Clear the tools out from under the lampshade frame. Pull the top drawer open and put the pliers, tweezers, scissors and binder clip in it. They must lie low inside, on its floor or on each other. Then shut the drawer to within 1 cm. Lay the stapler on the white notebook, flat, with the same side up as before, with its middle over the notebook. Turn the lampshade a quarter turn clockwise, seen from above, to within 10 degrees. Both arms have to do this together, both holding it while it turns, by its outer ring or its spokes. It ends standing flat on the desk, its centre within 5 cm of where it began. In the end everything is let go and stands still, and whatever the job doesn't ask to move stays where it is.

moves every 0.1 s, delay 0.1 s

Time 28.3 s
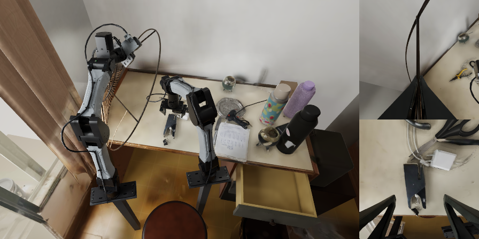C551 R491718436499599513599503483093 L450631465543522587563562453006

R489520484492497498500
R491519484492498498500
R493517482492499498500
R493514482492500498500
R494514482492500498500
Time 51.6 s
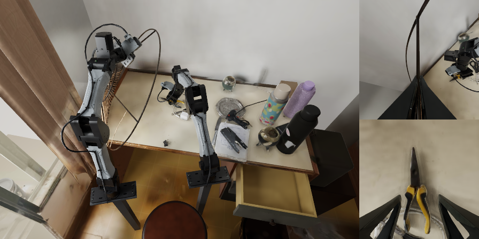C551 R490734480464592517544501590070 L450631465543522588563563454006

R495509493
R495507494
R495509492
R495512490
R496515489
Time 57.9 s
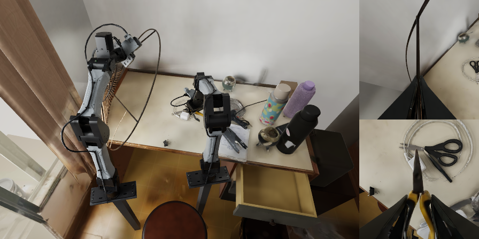C551 R521714437476596517584511554045 L450631465543522588563563454006

R532489465499516498490
R525489474501513498490
R525490474501513498490
R527491470500514498490
R531491465499515497490
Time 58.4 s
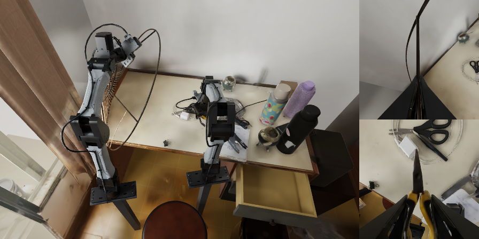C551 R530711426480596518591511539045 L450631465543522588563563454006

R524491473501512497490
R524493473501512497490
R526494469500513498490
R530494464499515497490
R523494473501512497490
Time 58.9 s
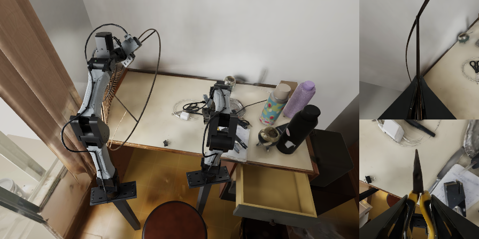C551 R540708414485597518597511522045 L450631465543522588563563454006

R523496473501511497490
R525497469500512497490
R529496463499513497490
R522496471500509497490
R522497472500508497490
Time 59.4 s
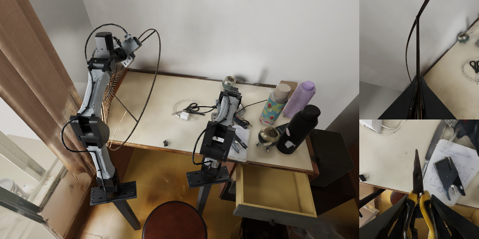C551 R550706402491598519600509502045 L450631465543522588563563454006

R523499468500509497490
R526498464500511497490
R519498471500507497490
R519499471500506496490
R521500468499507497490
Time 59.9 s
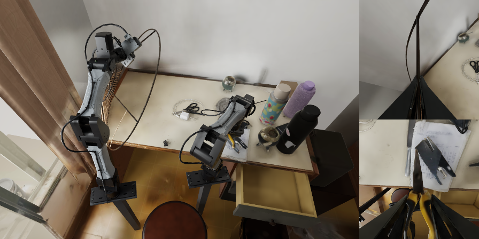C551 R559704391497598520599507485045 L450631465543522588563563454006

R525499463499509497490
R518499471499505497490
R518499472499505496490
R521499469500506496490
R525498464500509496490
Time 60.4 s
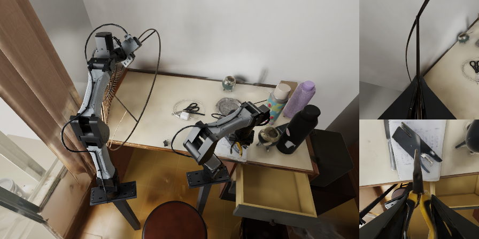C551 R568704379502598519595505468045 L450631465543522588563563454006

R519498473500505496490
R520499475500504496490
R525500473500506497490
R531500469501508496490
R526498478501505495490
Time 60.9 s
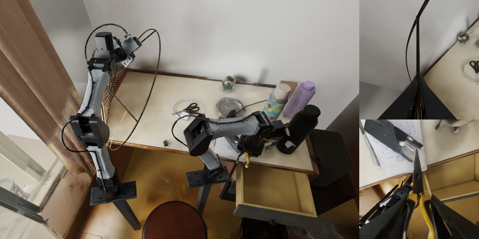C551 R577705366505598518588504453045 L450631465543522588563563454006

R527499479502504494490
R531500478502506494490
R536502473502508494490
R527500481502505495490
R528503483503505495490
